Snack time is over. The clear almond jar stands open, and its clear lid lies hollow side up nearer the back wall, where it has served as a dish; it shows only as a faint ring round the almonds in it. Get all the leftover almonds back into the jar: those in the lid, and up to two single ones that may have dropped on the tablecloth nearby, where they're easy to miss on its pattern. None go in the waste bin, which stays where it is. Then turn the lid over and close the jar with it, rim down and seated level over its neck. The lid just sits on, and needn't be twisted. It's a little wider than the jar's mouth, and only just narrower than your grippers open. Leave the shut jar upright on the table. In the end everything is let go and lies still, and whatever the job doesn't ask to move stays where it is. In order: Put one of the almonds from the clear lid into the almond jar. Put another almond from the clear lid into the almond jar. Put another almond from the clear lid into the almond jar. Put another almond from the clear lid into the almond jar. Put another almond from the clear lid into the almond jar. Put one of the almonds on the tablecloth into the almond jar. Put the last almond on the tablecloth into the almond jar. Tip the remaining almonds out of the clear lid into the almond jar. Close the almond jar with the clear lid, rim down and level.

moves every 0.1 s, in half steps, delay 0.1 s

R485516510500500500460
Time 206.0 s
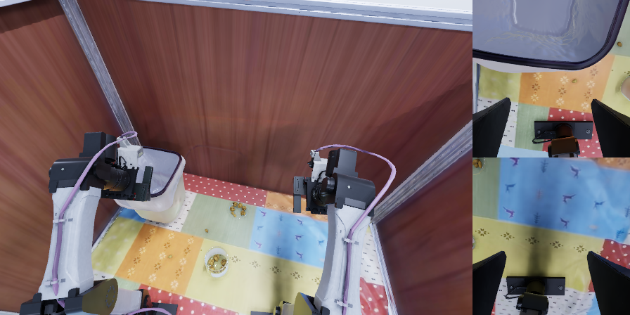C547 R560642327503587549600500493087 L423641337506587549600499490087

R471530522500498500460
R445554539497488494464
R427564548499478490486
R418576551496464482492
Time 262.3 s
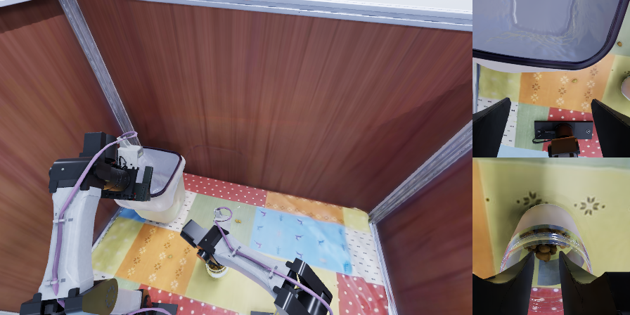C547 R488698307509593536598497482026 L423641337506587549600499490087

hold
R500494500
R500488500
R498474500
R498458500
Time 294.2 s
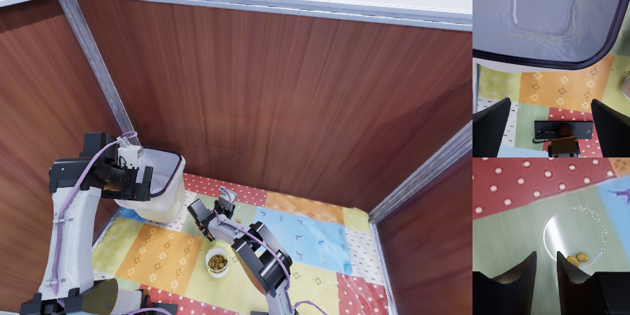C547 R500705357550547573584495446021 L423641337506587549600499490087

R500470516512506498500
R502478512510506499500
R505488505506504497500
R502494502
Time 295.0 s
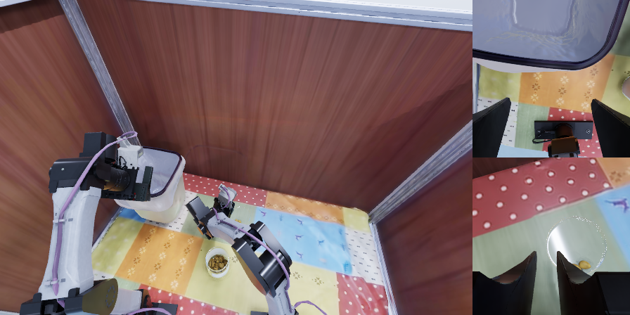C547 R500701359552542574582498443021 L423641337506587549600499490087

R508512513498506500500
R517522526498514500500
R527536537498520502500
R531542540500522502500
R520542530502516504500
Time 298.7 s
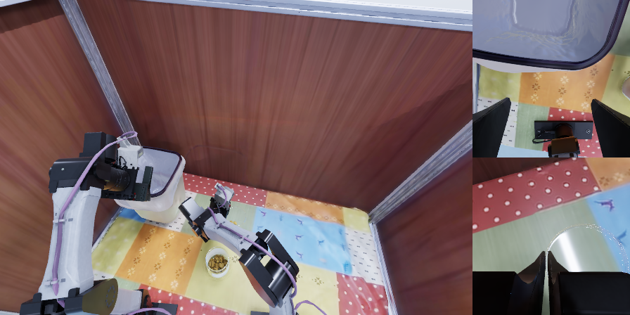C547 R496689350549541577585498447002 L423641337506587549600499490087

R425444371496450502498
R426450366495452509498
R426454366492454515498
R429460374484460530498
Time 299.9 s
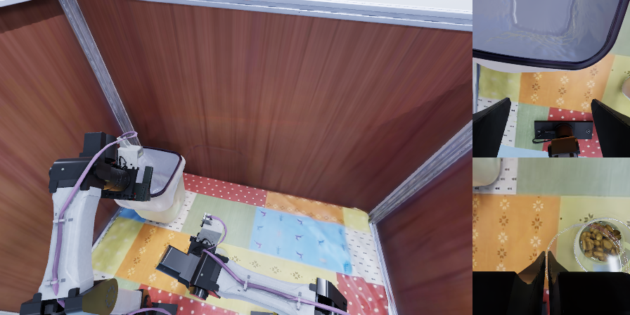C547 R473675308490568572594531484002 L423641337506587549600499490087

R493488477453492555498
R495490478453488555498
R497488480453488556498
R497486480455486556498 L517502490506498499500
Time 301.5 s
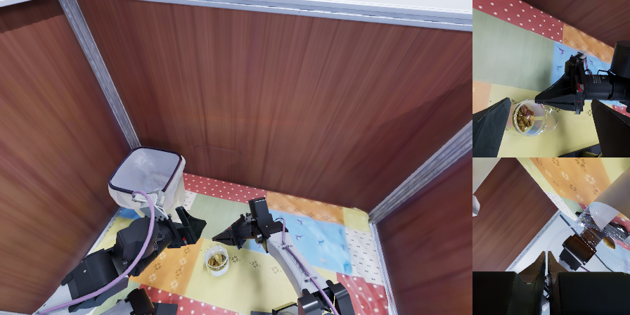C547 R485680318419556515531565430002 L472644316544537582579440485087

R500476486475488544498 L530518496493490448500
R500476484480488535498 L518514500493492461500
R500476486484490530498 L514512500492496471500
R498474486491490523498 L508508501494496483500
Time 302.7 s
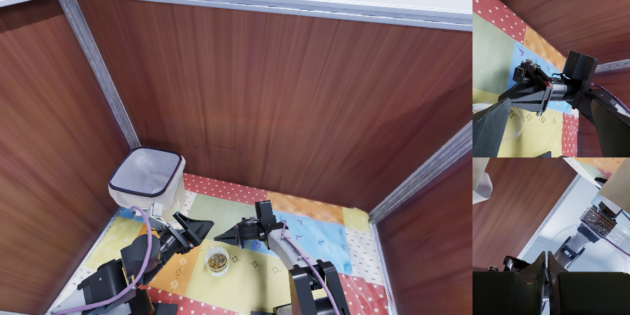C547 R485679317407537505519558421002 L478646315550524583555417491087

R500490498
R500494498
hold
hold
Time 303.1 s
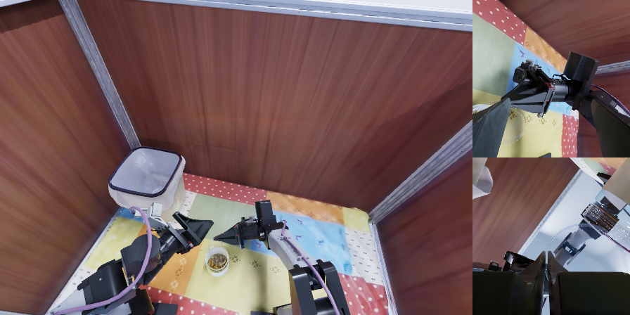C547 R485678317406535504519559422002 L478646315549524584555417491087

hold
hold
hold
hold
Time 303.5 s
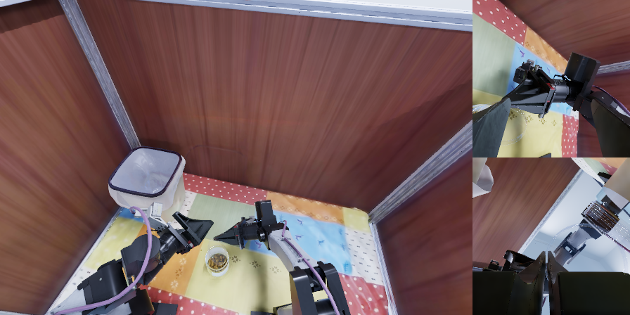C547 R485678316406535504518560422002 L478647315549524584555417491087

hold
R500480502
R500456502
R497434523493504495498
R493414551493508493498
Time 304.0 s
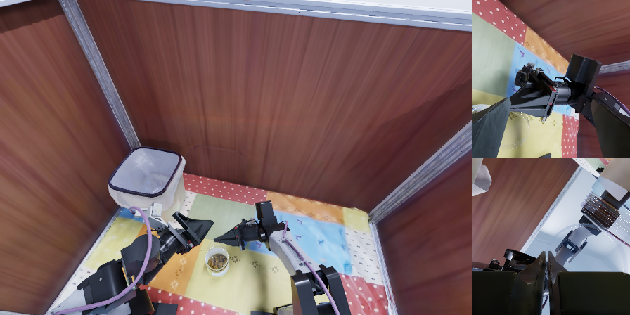C547 R485675315407536503519556419002 L478647315549524584555417491087

R488404582484516486498
R488406598471522482498
R489424600463526479498
R492440592463526477498
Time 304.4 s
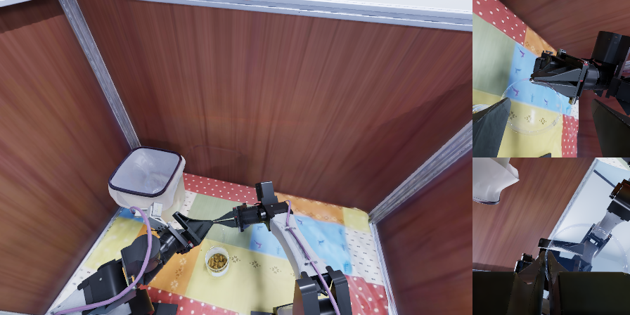C547 R484657327409542505515543411002 L478647315549524584555417491087

R495460571467524478498
R495472557475520481498
R497490537484514486498
R495502527491508491498
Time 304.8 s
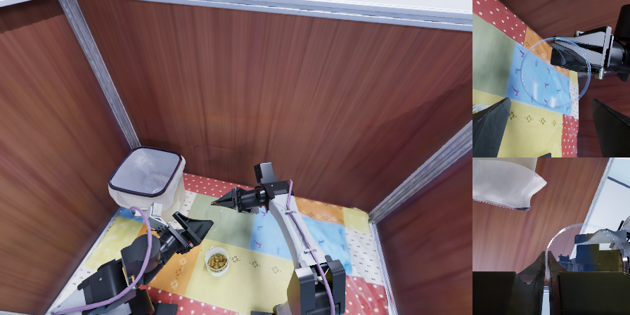C547 R484650334413549507509529405002 L478646315549524584555417491087

R496508519493504493498
R496508515495502495498
R496506513497502494498
R494504513
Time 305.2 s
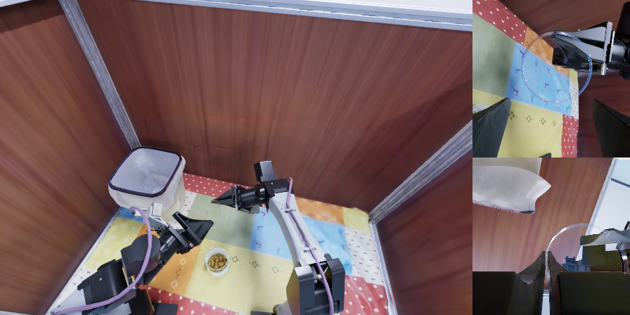C547 R484650336414551507507526404002 L478646315549524584555417491087

R495504511
R497504506
R496502501
hold
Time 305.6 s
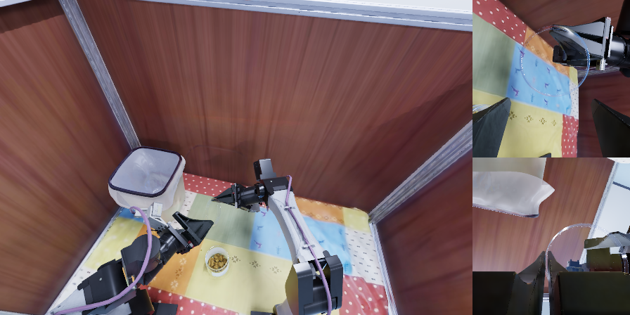C547 R484651338416553508507526404002 L478646315549524584555417491087

hold
hold
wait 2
L513506508
L526512517502502500500
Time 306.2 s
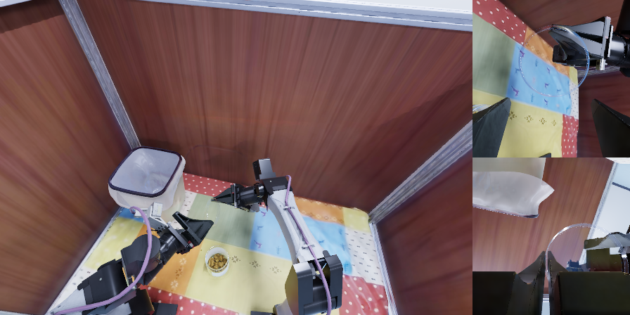C547 R483650337416553508507526404002 L478646316549523584555417491087

L535522524
L536532526497502506500
L526524529497502506500
L514514530
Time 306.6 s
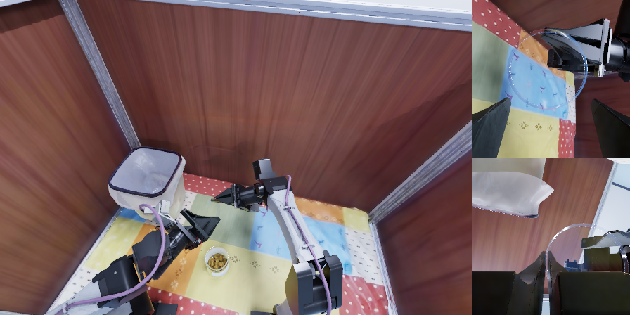C547 R483650337416553508507526404002 L484648319550522584554416490087

L506508529
L503504526499504504500
L502500518501506504500
L504494514501506504500
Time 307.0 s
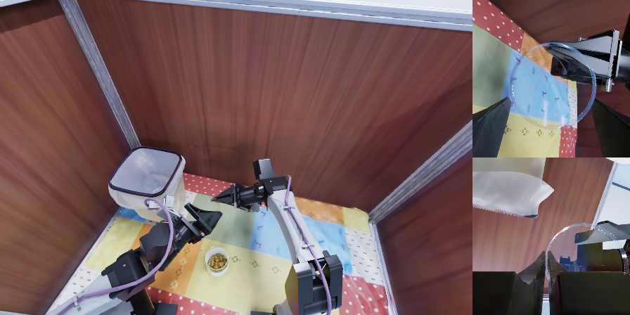C547 R483651337416553508507526404002 L484650324549523584554416492087

L503492510502506504500
L503492508502504504500
L501490506
L501490506
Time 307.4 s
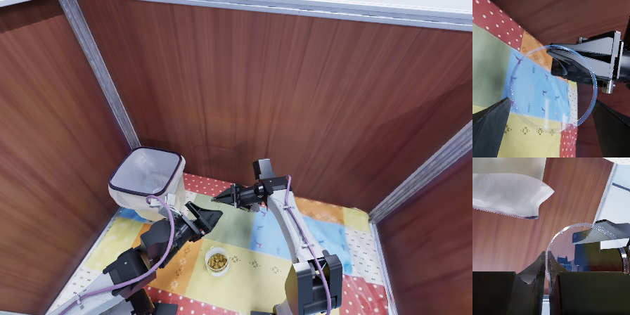C547 R484651338416554508507525404002 L485650325550524583554416492087

L501490506
L501490506
L501490504
L498490502
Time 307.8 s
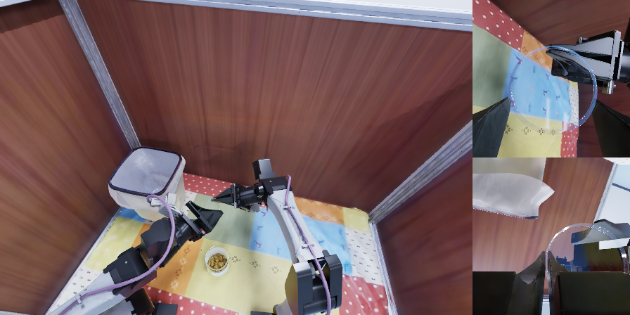C547 R484651338416554508507525404002 L485650325550524583555417491087

L498490502
L500492500
L500494498
L500496498
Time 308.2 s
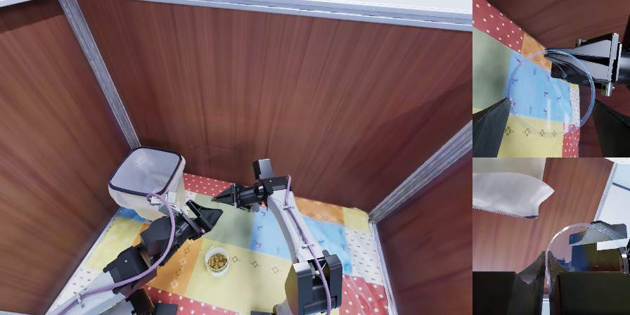C547 R483651338416553508507525404002 L485649326550524583555417490087

hold
hold
L502500500500500498460
L502498500500500498460
L502498498500500498460
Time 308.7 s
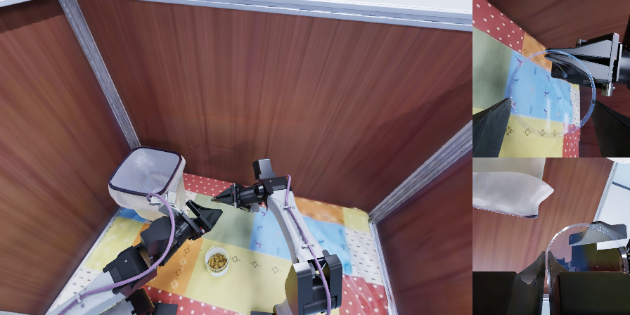C547 R483651337416553508507525404002 L485649326550524583556418490085

L502498498500500498460
L502498500500500498460
hold
R500500500500500500517
R500500500500500500517
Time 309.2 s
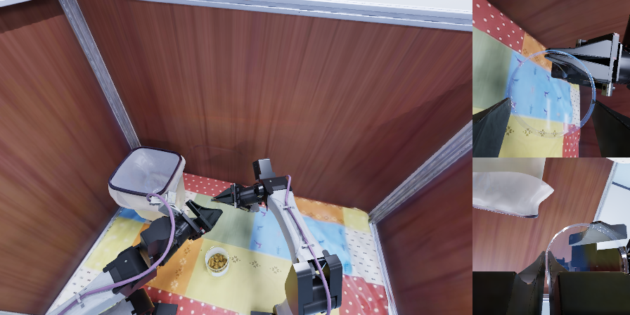C547 R483651337416553508507525404004 L485649326550524583556418490085

R500500500500500500513
hold
hold
hold
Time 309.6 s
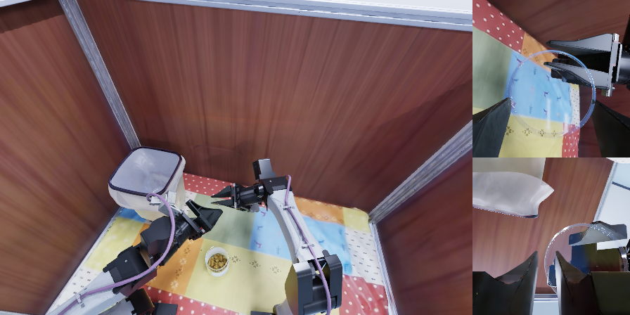C547 R483651337416553508507525404018 L485649326550524583555417491085

R506502501
R510506503
R525514507
R536522510
R558540511508498497500 L491500493501502504490
R572558509509494495500 L482498488499502508490
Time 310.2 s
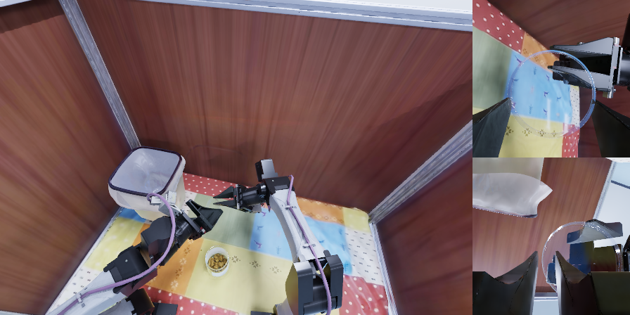C547 R488651337416553508507525403018 L485649326550524583555417491085

R583576489515486488500 L488516471499506524490
R587590471522478483500 L495528462503510536490
R577584456526472483500 L506554449509516557490
R568578449526470481500 L505574443515518573490
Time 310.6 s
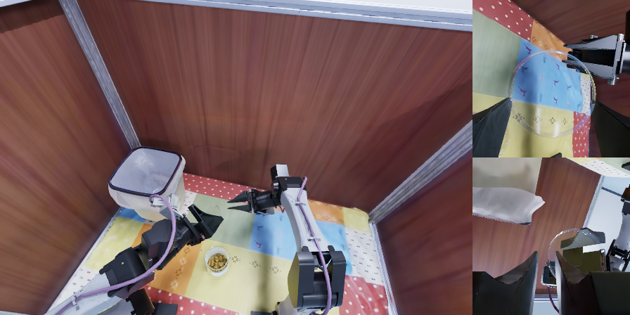C547 R500659334418556506514530406018 L486655318553535578566426488085

R553566455522474483500 L497580444525520584490
R544558462518478486500 L488580451532520589490
R529544474511484491500 L479572460539518586490
R520534481505490493500 L474562469545518581490
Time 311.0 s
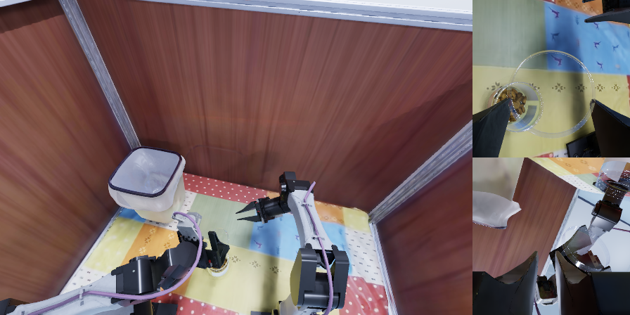C547 R506664329420560504524538411018 L489667306551547572584456470085

R515530488501494494500 L468558484543514569490
R515530490497498494500 L465560492540512559490
R513528490493500495500 L462562505530504545490
R513528490493500495500 L467560510520500532490
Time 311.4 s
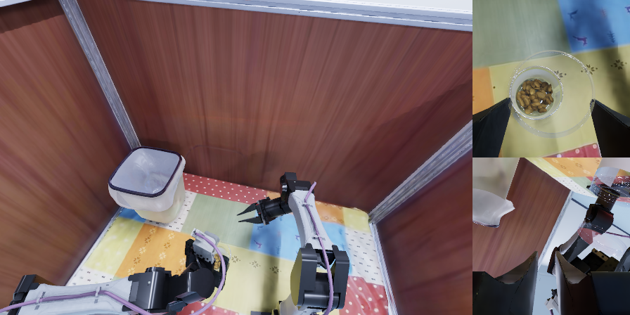C547 R506665328420560503528541413018 L488675300546549574588489453085

R509522495496500497500 L474540513514496518490
R506514497 L477528511510496515490
R504510499 L479520509510496513490
R502506500 L481518507508498513490
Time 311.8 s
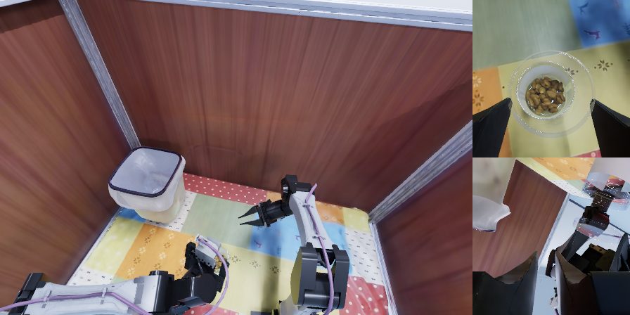C547 R508667327421562502528539413018 L487679301543549576588495453085

R500504500 L481518507508498513490
L481520507508498513490
L485516506505498509490
L490508503505498505490
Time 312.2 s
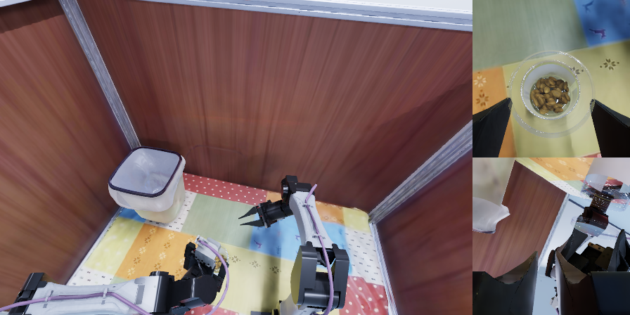C547 R508668327421562502529539412018 L485680301541549577588499453085

L494502503
hold
hold
hold
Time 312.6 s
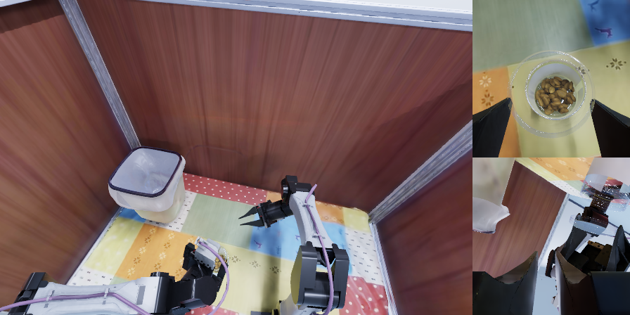C547 R508668327421562502529539412018 L484681302540548578589502454085

hold
L504510499
L506518499
L508524499
L508526497
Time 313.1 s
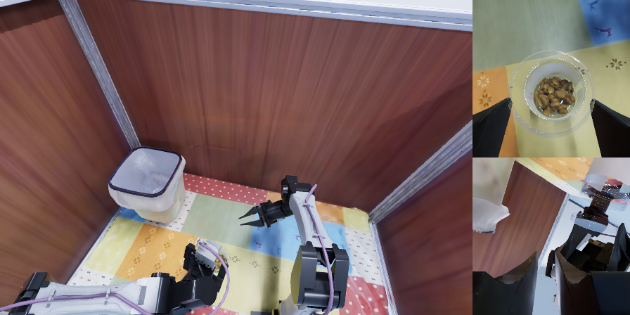C547 R508668327421562502529539412018 L485683302540548578589501454085

L506524497
L504522498
L504516499
L504514499
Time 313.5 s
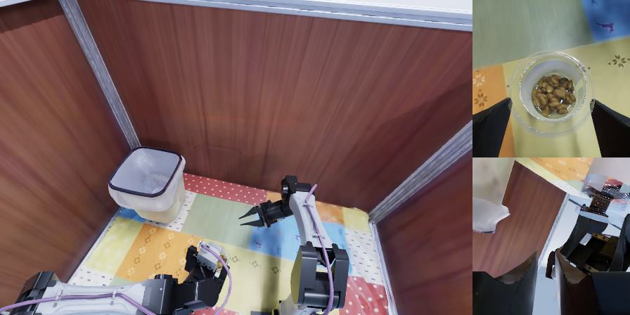C547 R508668327421562502529539412018 L485686302540548578589502454085

L506508503
L505506507
L507504511496500502490
L505506511495500505490
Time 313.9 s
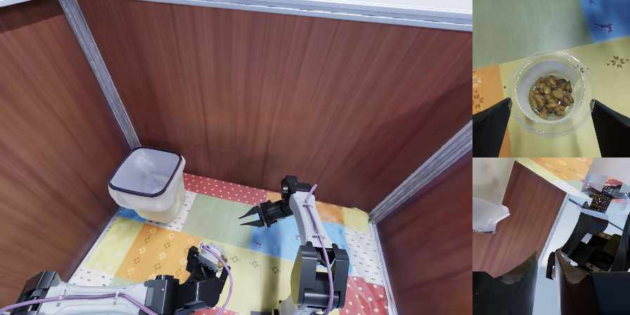C547 R508668327421562502528539412018 L486687302540547579589502454085

L509508509485502508490
L513504506477502507490
L517498504471504508490
L518500498467504508490
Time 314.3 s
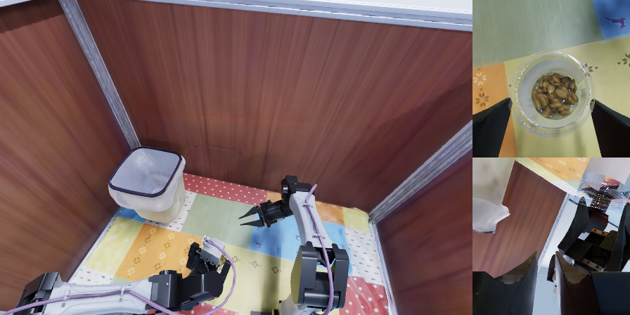C547 R508668327421562502528539412018 L485690304535554577589505456085

L519502493467506506490
L519504491468506504490
L519504488472506502490
L516504486476506501490
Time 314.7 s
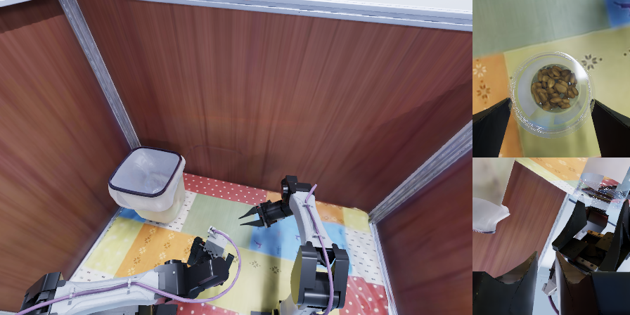C547 R508668327421562502528539412018 L485691305530566569589506456085

L516504486482504498490
L514506486486504498490
L513504488490504497490
L513504488490504497490
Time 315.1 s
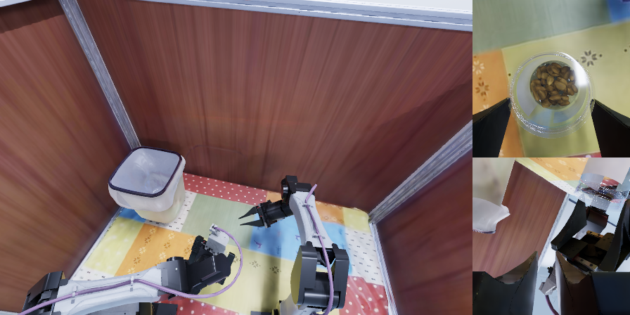C547 R508668327421562502528539412018 L485691305529569566589505455085

L513504488490504497490
L513504488490504497490
L513504488490504497490
L513504488490504497490
L511504489490504497490
L509504489490502497490
L505504491492502497490
L505504491494502497490
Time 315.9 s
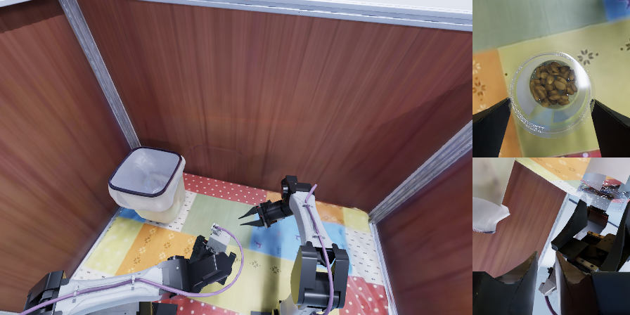C547 R508668327421562502528539412018 L486691305530570565589504454085

L503504494
L503504494
L501504494
L501502494496502499514
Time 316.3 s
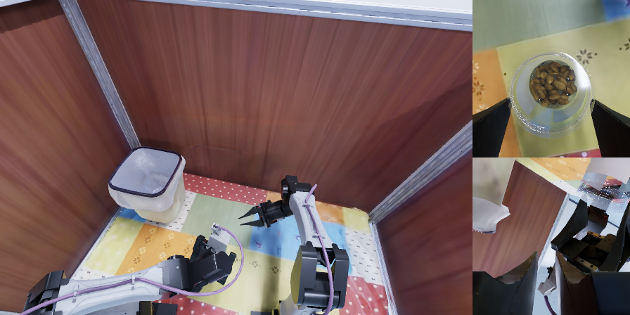C547 R508668327421562502528539412018 L487691305530571564589503454085

L501500494
L503500494
L500496502
L497486506506494499500
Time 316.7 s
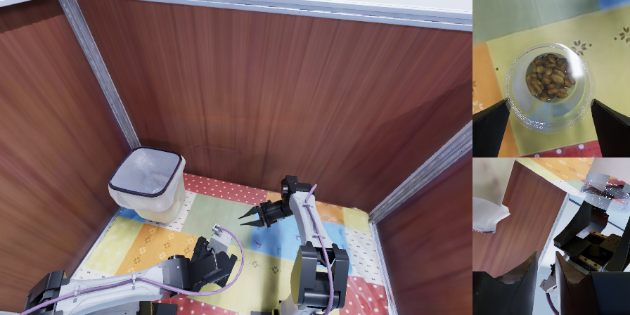C547 R508668327421562502528539412018 L487693302532574559587501451086

L493482505508494499500
L490470501510494499500
L492456499512494496500
L488428487515494492500
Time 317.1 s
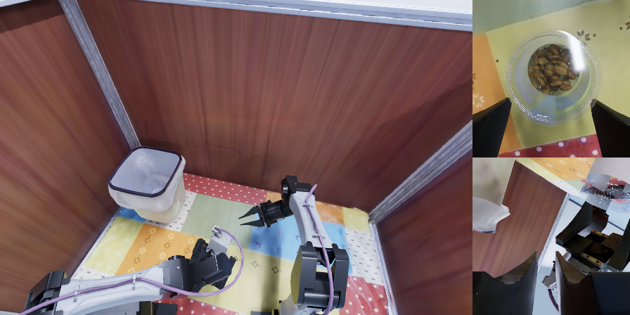C547 R508668327421562502528539412018 L485694300530577556587502451086

L486404482517492488500
L488394485518488486500
L491396495520486483500
L494416503520486485500
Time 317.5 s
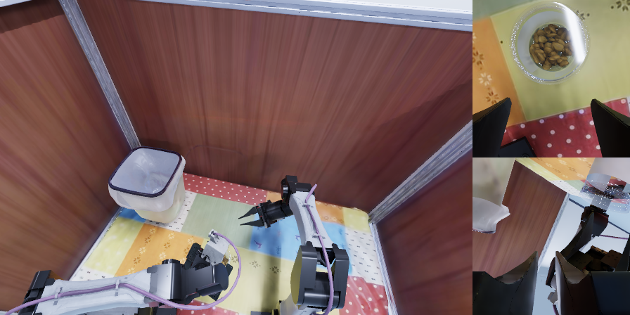C547 R508668327421562502528539412018 L482684292530579554586503449086

L493430511520486485500
L496446519519488488500
L497458525519488488500
L497464525519490490500
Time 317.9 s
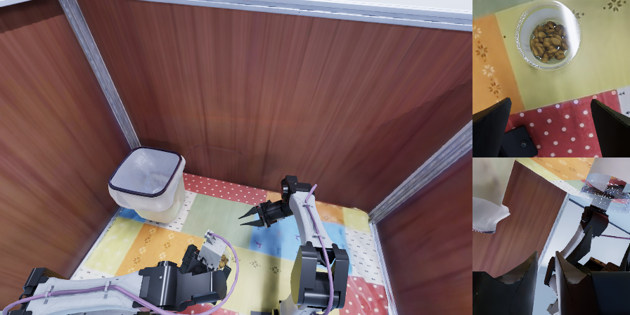C547 R508668327421562502528539412018 L482678290530578555587501450086

L497468525519492491500
L497468525519492491500
L497468525519492491500
L497470525517494494500
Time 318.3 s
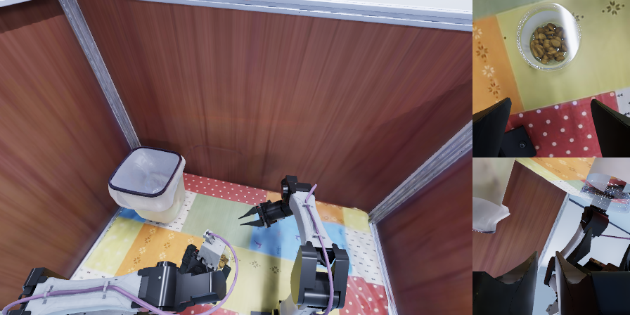C547 R508668327421562502528539412018 L482677290531577556587501451086

L497480521514494496500
L496488515510496499500
L497494510506498501500
L499498504
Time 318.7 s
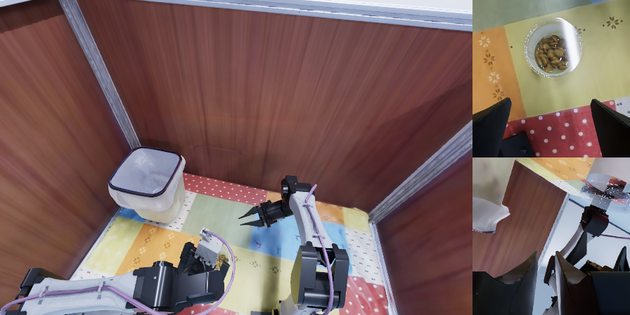C547 R508668327421562502528539412018 L481674292531572562589501454086

hold
hold
hold
hold
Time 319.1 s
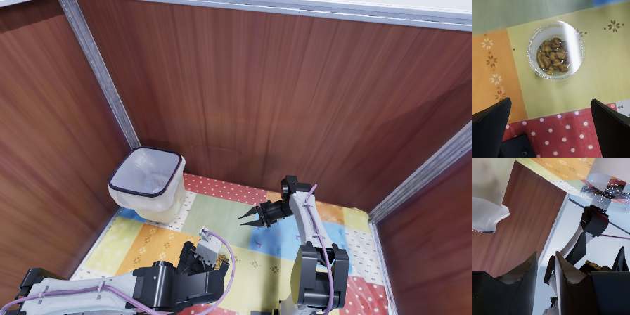C547 R508668327421562502528539412018 L481674293531572563589502454086

hold
hold
hold
hold
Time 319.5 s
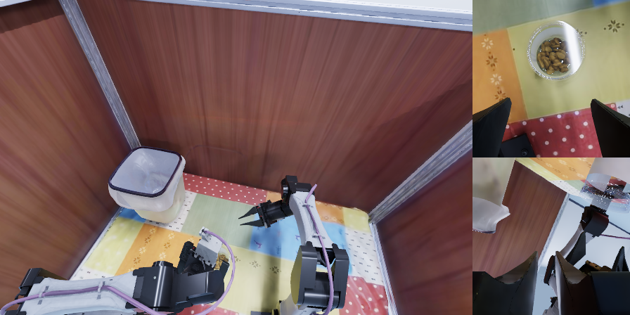C547 R508668327421562502528539412018 L481674293531572563589502454086

hold
hold
hold
hold
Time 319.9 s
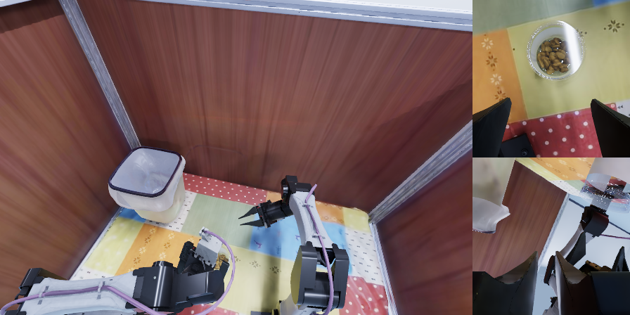C547 R508668327421562502528539412018 L481674293531572563589502454086

hold
hold
hold
hold
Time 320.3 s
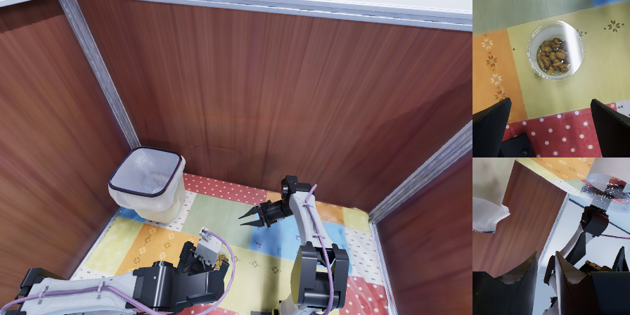C547 R508668327421562502528539412018 L481674293531572563589502454086

done
